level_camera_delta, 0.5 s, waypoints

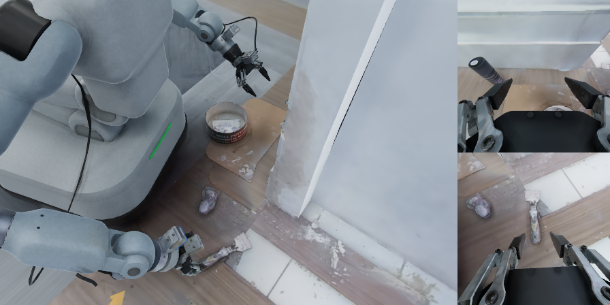R -82 970 313, 44 87 24, 48 0 -88, 54. L 131 824 899, 68 58 -46, -56 0 -83, 101. Camera 1058, 0 81 59, 100 0 0

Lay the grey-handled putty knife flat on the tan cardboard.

R529573520499496504499
